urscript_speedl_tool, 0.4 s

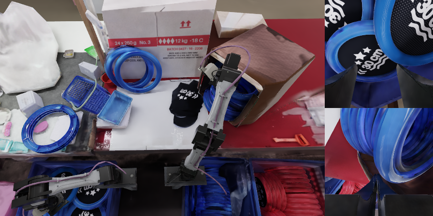R 323 705 494, 20 86 47, 67 -47 58, 0. L -614 1226 8, -13 98 -14, -75 -1 66, 62. Camera 995, 1 88 48, 100 -1 0

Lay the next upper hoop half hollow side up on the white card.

speedl(in_tool([0.000, 0.003, 0.009, 0.02, -0.01, -0.01]), a=5) # right
rq_move(138) # right
speedl(in_tool([-0.004, -0.002, 0.002, 0.00, -0.01, 0.01]), a=5) # left
rq_move(74) # left
